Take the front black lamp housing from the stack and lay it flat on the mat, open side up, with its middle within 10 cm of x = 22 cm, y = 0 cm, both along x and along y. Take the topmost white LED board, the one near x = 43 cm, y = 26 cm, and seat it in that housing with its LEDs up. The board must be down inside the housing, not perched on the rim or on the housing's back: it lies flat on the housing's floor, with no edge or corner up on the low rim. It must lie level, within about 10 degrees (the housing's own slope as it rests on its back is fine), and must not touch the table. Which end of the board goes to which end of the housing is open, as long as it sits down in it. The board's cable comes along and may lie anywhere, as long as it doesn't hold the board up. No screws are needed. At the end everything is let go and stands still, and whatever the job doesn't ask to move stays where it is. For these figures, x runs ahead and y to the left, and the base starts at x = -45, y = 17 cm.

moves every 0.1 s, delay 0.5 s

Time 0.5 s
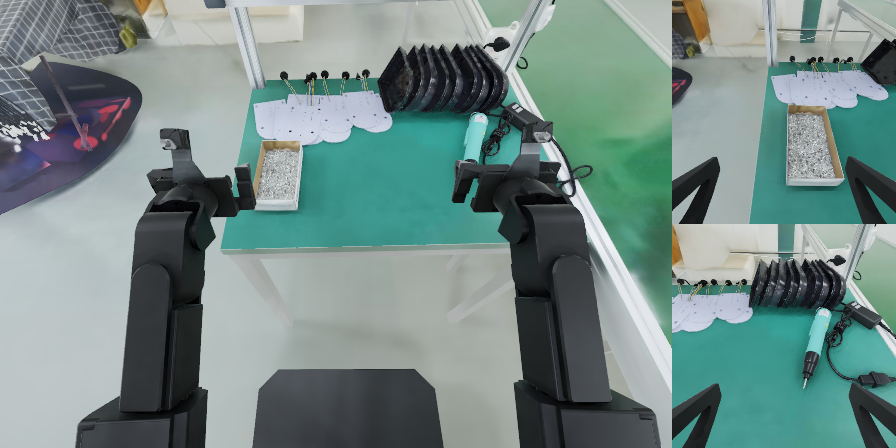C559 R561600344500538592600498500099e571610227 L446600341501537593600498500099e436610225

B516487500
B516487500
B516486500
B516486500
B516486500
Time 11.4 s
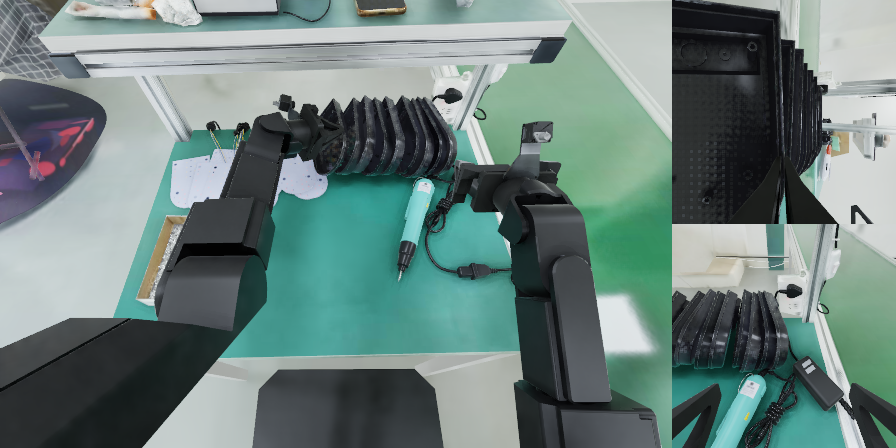C560 R559598340500538592600498501099e570608224 L497616380579535550537407506003e448592280

L500497499
L501497499
L500497499
L500497500
L500498500
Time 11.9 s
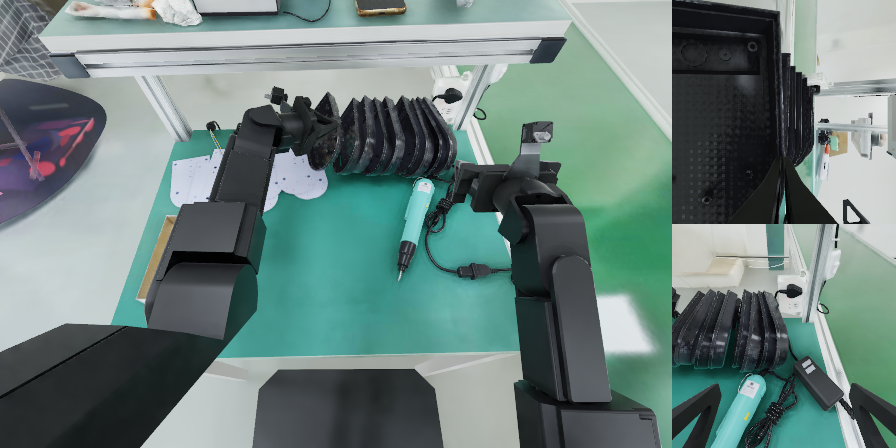C561 R567601334500538592600498500099e577611217 L502615373579535550538408504003e452596273

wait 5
L499499494500500502497
L498499487500500503497
L495499472501500507497
L492500460501500511497
L493499449502500515497
L495498446503500519497e484517458
L501499445503501522497e484512464
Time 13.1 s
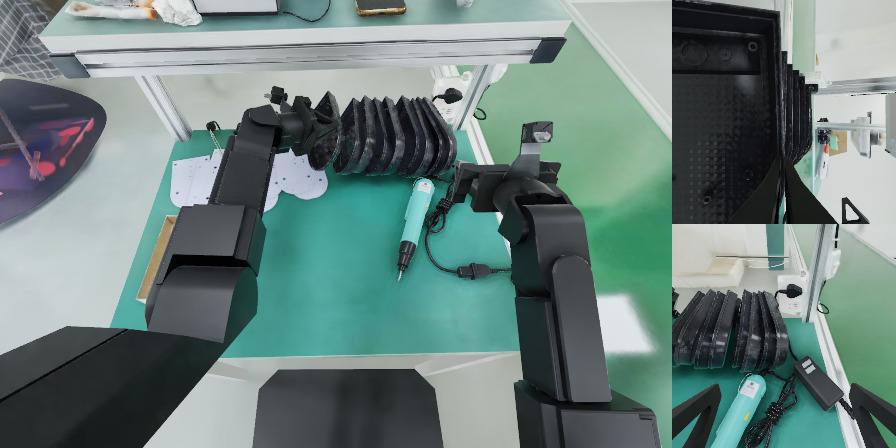C561 R567601334500538592600498500099e577611217 L503613371579535550539408504003e452598268

L503503446503502526497
L511508449502503522497
L516513451502503520497
L518521455500502520497
L520524457500502519497
